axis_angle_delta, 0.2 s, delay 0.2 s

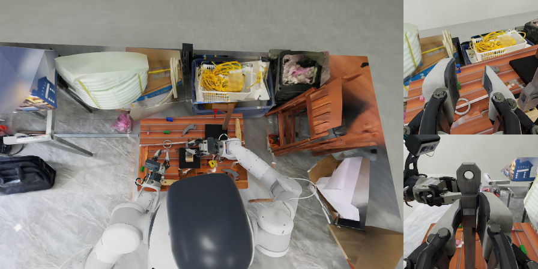R 340 80 271, -6 96 26, 100 6 0, 16. L 324 196 234, 97 -24 2, -24 -97 -5, 28. Camera 73 3 1325, 30 1 -95, 4 -100 0

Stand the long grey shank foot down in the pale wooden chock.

right position: 0.0 0.1 -1.4; rotation: 0.00 0.79 -0.62 0.1; gripper: 0.0
left rotation: -0.22 0.72 0.66 0.1; gripper: 2.8
